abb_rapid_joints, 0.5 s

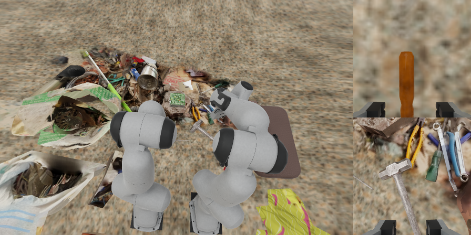R joints -50 6 38 -135 12 131 -8, 476 -226 199, -8 25 -97, 53 -81 -25, 28. L joints -15 14 9 -157 -11 170 -42, 379 142 53, -1 1 -100, 100 4 -1, 48. Camera -118 13 1224, 48 2 -88, 7 -100 1
T_ROB_R: MoveAbsJ [-49.7,5.6,37.7,-134.6,12.5,130.6,-7.7], vmax, fine, tool0;
T_ROB_R: g_MoveTo 28.5;
T_ROB_L: MoveAbsJ [-15.5,14.0,9.4,-157.4,-11.2,170.4,-42.1], vmax, fine, tool0;
T_ROB_L: g_MoveTo 47.6;

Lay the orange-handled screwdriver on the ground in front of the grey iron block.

T_ROB_R: g_MoveTo 27.9;
T_ROB_L: MoveAbsJ [-15.0,14.0,9.0,-158.5,-11.3,171.8,-42.1], vmax, fine, tool0;
